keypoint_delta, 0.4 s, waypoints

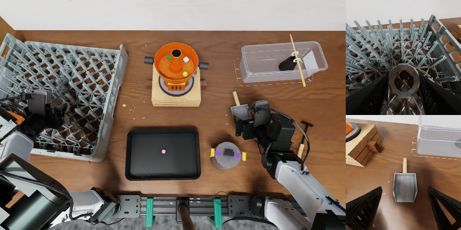R 273 720 247, -15 62 77, 98 0 19, 89. L -412 674 276, 16 57 81, 98 1 -20, 51. Camera 789, 0 94 33, 100 0 0

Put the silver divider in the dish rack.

R500500500496500499505500501 L502517498462502507541503491
